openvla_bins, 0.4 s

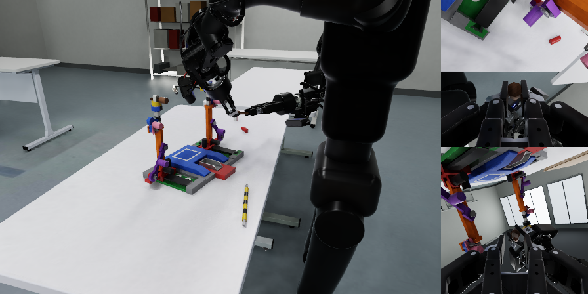R 100 -115 1056, -88 26 -41, 44 8 -89, 30. L 43 -112 1023, 38 47 80, -28 -76 58, 17. Camera 470, 0 -92 -40

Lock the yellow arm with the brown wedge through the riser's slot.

136 126 132 128 128 128 90 128 128 128 128 128 128 0
